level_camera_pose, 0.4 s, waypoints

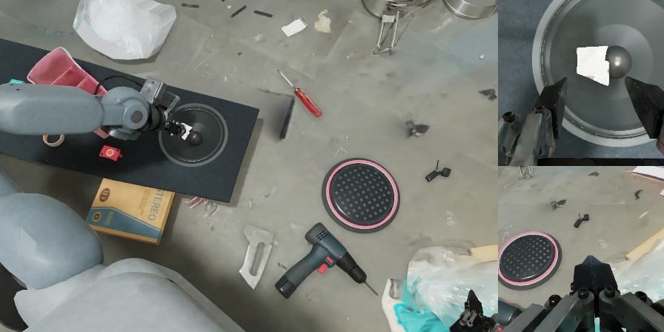R 458 825 12, 35 57 74, 90 1 -43, 0. L -206 982 462, 18 94 30, 88 -1 -48, 51. Camera 1039, 0 94 33, 100 0 0
R615706253535557574590501457000 L449745365518594530588499452051

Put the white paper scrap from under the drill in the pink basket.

L451758369516594530589500455052
